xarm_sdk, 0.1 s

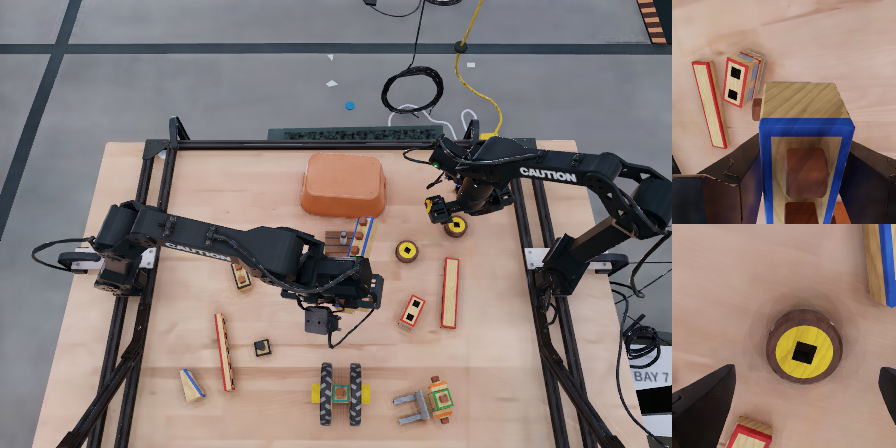R 144 -272 65, 0 0 -100, 26 -97 0, 74. L -71 -15 192, 6 -41 -91, 20 90 -39, 31. Camera -298 -4 1021, 41 1 -91, 0 -100 -1
right.set_servo_cartesian([144.1, -271.9, 65.3, -179.9, -0.3, 14.9])
right.set_gripper_position(789)
left.set_servo_cartesian([-71.2, -14.6, 191.5, -156.8, 7.7, 170.5])
left.set_gripper_position(335)

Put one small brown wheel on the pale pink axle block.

right.set_servo_cartesian([144.0, -271.8, 32.4, -179.8, -0.3, 14.4])
left.set_gripper_position(0)
